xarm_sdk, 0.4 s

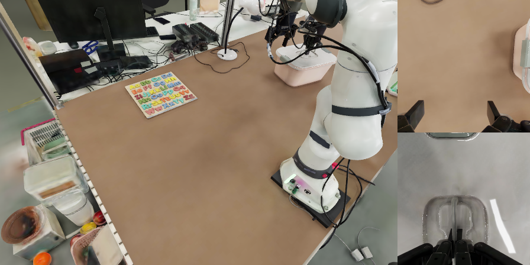R 439 -124 157, 1 -3 -100, 96 -27 2, 5. L 458 207 270, 0 -1 -100, -26 -97 1, 88. Camera -56 1134 766, 48 -44 -76, -62 -78 6
right.set_servo_cartesian([438.9, -123.5, 157.2, 178.8, 1.7, 74.6])
right.set_gripper_position(48)
left.set_servo_cartesian([458.0, 207.4, 270.0, 179.2, 0.0, -15.2])
left.set_gripper_position(850)

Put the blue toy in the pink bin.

right.set_servo_cartesian([435.0, -126.3, 156.5, 179.2, 2.3, 74.6])
right.set_gripper_position(350)
left.set_servo_cartesian([458.3, 207.8, 269.9, 179.2, 0.0, -15.2])
